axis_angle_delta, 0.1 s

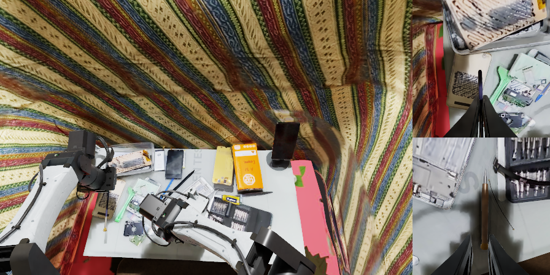R 218 14 41, 14 -8 -99, -47 -88 0, 21. L 352 258 93, 16 -2 -99, -2 -100 2, 5. Camera 64 -49 847, 50 -1 -87, -6 -100 -3

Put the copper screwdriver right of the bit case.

right position: 0.0 -0.3 0.1; rotation: -1.00 -0.09 0.00 0.9; gripper: 2.0
left position: 0.9 0.5 0.5; rotation: 0.38 -0.84 0.39 2.1; gripper: 0.0
